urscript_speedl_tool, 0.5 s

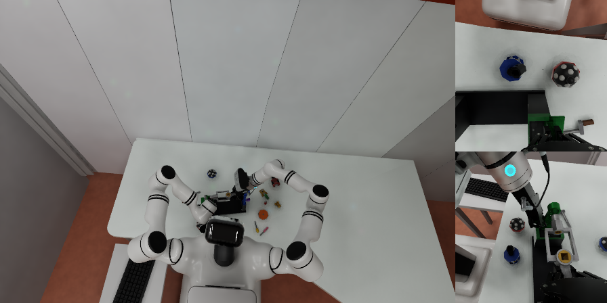R 59 1274 500, -50 86 -6, -11 0 99, 16. L -71 1323 464, -5 92 38, -99 0 -12, 10. Camera 1423, 2 86 51, 100 -3 0

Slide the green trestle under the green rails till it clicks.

speedl(in_tool([0.000, 0.000, 0.000, 0.00, 0.00, 0.00]), a=5) # right
rq_move(255) # right
speedl(in_tool([-0.001, -0.001, 0.001, -0.02, 0.00, -0.01]), a=5) # left
rq_move(255) # left
